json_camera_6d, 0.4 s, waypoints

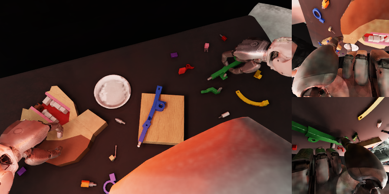R 312 -112 870, -27 39 88, 45 86 -25, 11, tips -47 -84 193, -46 -103 194, -28 -77 96, -8 -81 89, 9 -88 81. L -250 130 665, 26 32 91, -14 -92 37, 23, tips -51 77 194, -50 108 194, -29 79 95, -10 81 92, 9 87 82. Camera 801, 0 -37 -93
{"right": {"position": [0.312, -0.112, 0.870], "rotation": [0.853, -0.326, 0.409, 0.447, 0.860, -0.247], "gripper": 0.011, "thumb": [-0.047, -0.084, 0.193], "index": [-0.046, -0.103, 0.194], "middle": [-0.028, -0.077, 0.096], "ring": [-0.008, -0.081, 0.089], "little": [0.009, -0.088, 0.081]}, "left": {"position": [-0.250, 0.130, 0.665], "rotation": [-0.955, 0.226, 0.190, -0.144, -0.918, 0.368], "gripper": 0.023, "thumb": [-0.051, 0.077, 0.194], "index": [-0.050, 0.108, 0.194], "middle": [-0.029, 0.079, 0.095], "ring": [-0.010, 0.081, 0.092], "little": [0.009, 0.087, 0.082]}}

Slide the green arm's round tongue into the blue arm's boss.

{"right": {"position": [0.285, -0.099, 0.820], "rotation": [0.792, -0.418, 0.445, 0.551, 0.804, -0.225], "gripper": 0.000, "thumb": [-0.047, -0.084, 0.193], "index": [-0.046, -0.103, 0.195], "middle": [-0.028, -0.077, 0.096], "ring": [-0.008, -0.081, 0.089], "little": [0.009, -0.088, 0.081]}, "left": {"position": [-0.210, 0.103, 0.686], "rotation": [-0.939, 0.271, 0.214, -0.194, -0.927, 0.322], "gripper": 0.025, "thumb": [-0.051, 0.077, 0.194], "index": [-0.050, 0.107, 0.193], "middle": [-0.029, 0.079, 0.095], "ring": [-0.010, 0.081, 0.092], "little": [0.009, 0.087, 0.082]}}
